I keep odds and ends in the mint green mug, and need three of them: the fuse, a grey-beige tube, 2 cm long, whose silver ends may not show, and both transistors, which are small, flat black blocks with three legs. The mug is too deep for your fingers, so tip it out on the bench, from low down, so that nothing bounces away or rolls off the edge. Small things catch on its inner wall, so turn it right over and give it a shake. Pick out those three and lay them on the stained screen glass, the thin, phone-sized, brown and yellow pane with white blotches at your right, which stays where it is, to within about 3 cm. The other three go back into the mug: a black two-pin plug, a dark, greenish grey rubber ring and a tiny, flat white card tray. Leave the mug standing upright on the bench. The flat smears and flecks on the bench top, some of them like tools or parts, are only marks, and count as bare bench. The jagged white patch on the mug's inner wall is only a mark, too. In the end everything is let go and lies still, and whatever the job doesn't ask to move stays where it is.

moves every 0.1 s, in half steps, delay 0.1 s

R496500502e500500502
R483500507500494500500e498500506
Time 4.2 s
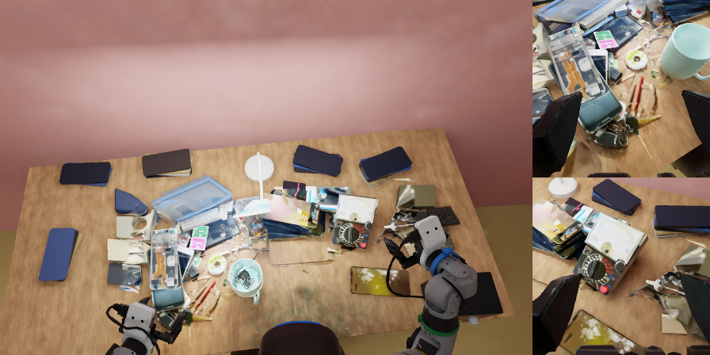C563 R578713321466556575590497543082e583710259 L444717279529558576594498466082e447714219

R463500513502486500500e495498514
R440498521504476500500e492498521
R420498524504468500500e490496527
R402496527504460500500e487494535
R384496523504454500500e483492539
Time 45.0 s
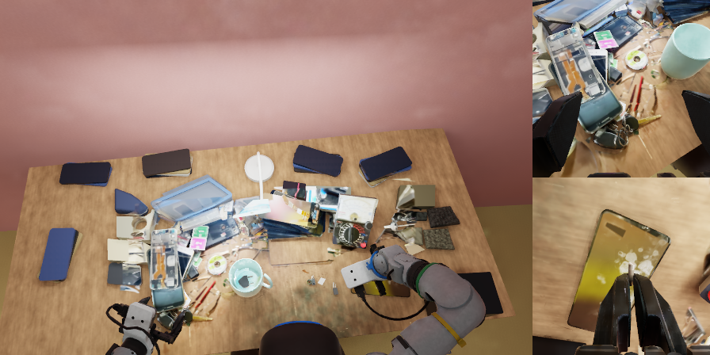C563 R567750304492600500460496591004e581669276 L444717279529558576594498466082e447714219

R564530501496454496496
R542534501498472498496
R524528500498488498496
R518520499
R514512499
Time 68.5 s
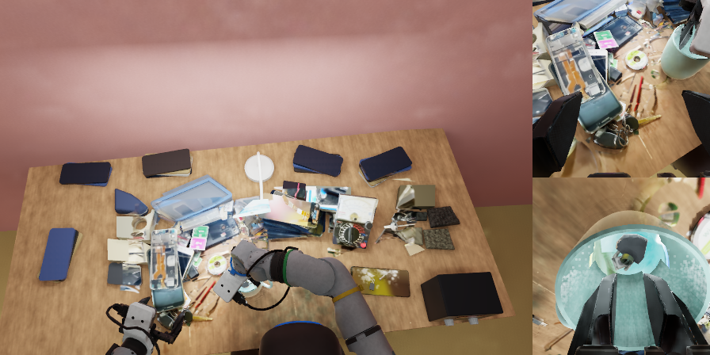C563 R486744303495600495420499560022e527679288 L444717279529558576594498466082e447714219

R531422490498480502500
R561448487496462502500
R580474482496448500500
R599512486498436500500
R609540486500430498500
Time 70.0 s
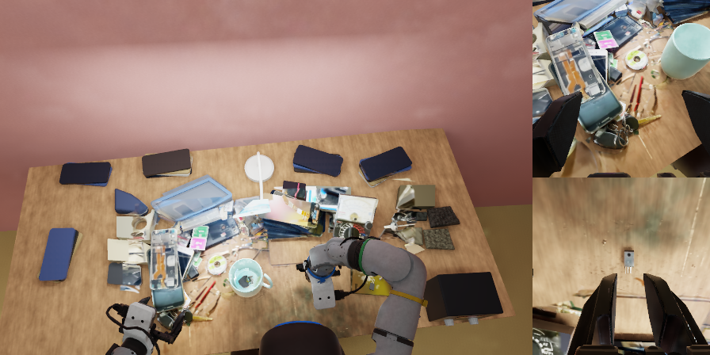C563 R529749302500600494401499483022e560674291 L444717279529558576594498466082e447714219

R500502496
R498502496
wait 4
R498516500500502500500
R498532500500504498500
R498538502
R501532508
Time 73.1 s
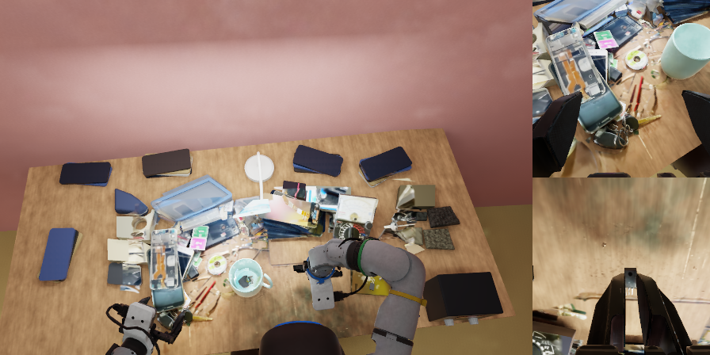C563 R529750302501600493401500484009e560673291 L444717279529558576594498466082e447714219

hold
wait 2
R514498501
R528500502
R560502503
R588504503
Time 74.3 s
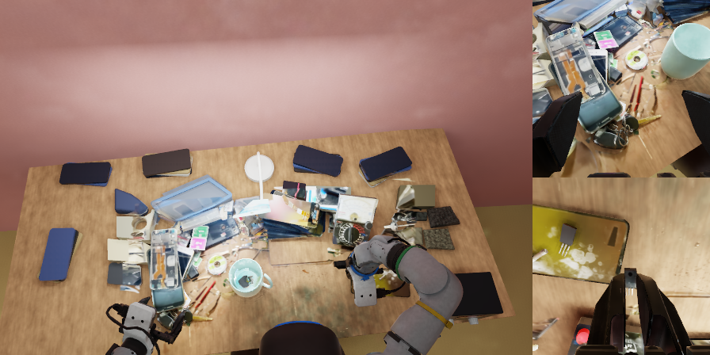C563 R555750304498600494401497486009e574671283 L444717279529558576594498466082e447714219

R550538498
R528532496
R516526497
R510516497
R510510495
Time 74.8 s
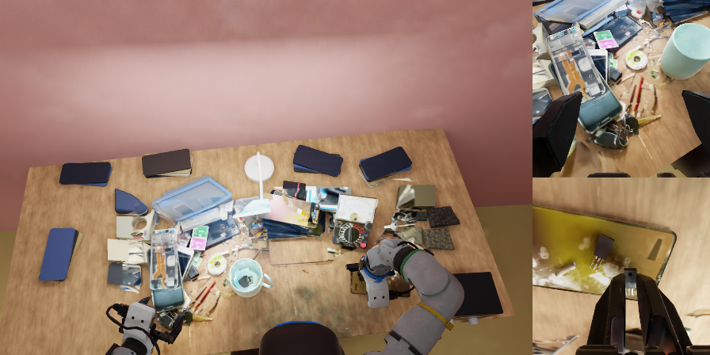C563 R561755304498600494401498485009e576674282 L444717279529558576594498466082e447714219

R512506495498500496514
R510506495496500496510
R510506495498500496507
R511506493
R508506495
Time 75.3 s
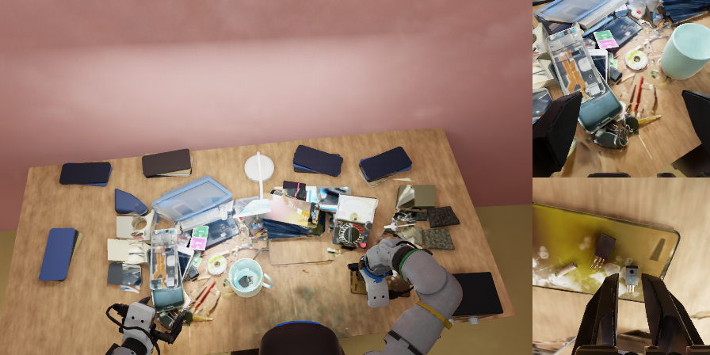C563 R562756304499600494401498485019e575675283 L444717279529558576594498466082e447714219

R506504494
R504496498
R502488500
R498468498496498500500
R496452498494498502500
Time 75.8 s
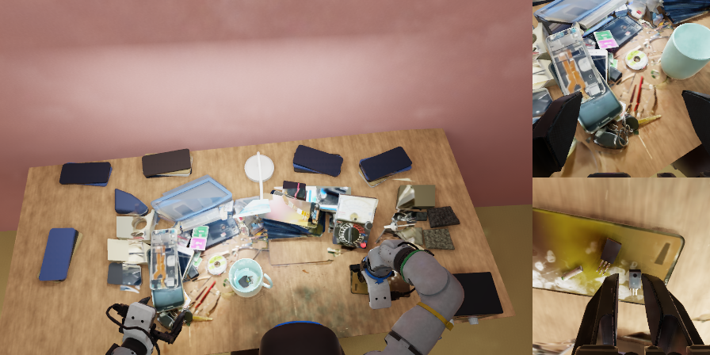C563 R563755303500600494401499484019e576674282 L444717279529558576594498466082e447714219

R493430491486500501521
R491418487480502498521
R489418485478502498512
R489426483476502498500
R491446483480502500500
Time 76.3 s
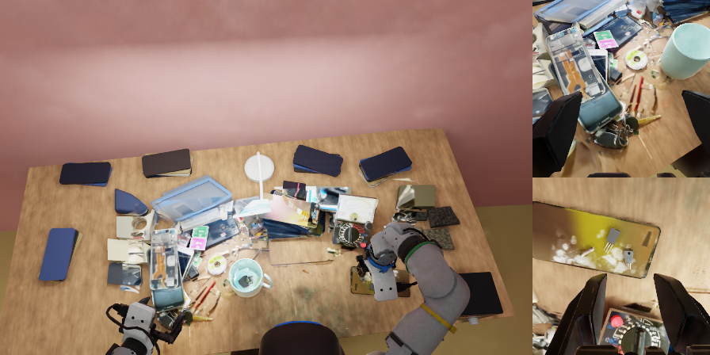C563 R562739303502599485401500484039e574666281 L444717279529558576594498466082e447714219

R493460489484502501500
R496480494492502501500
R496490498
R496496500
R494496502
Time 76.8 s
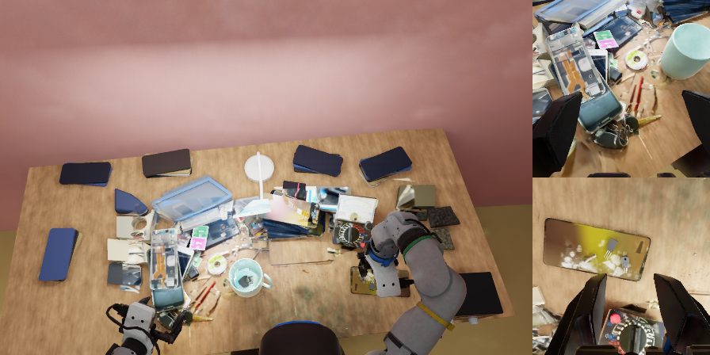C563 R562733301503597476401499485039e572663282 L444717279529558576594498466082e447714219

R494496502
R494496502
R496498502
hold
hold
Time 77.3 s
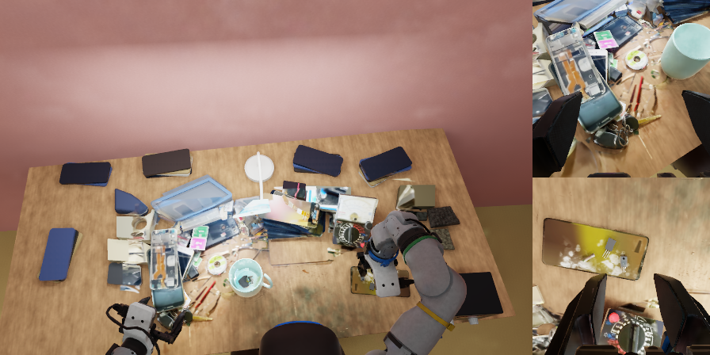C563 R561733301502597476401499485039e572663282 L444717279529558576594498466082e447714219

hold
hold
hold
hold
hold
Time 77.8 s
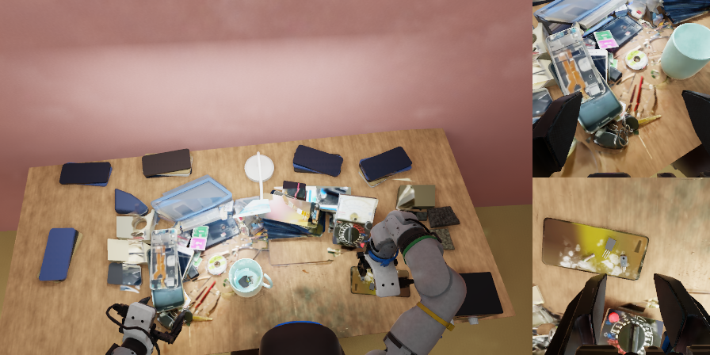C563 R561733301502597476401499485039e572663282 L444717279529558576594498466082e447714219

hold
hold
hold
hold
hold
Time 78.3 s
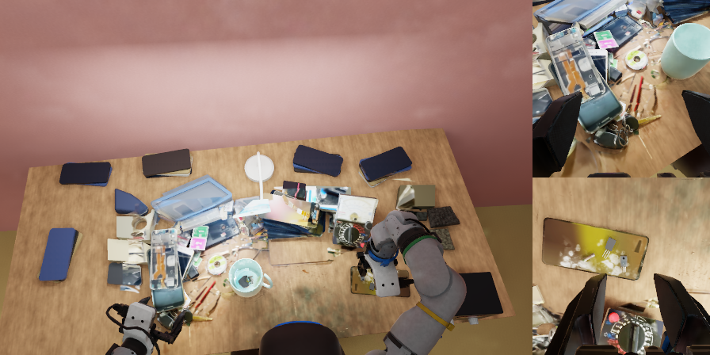C563 R561733301502597476401499485039e572663282 L444717279529558576594498466082e447714219

done
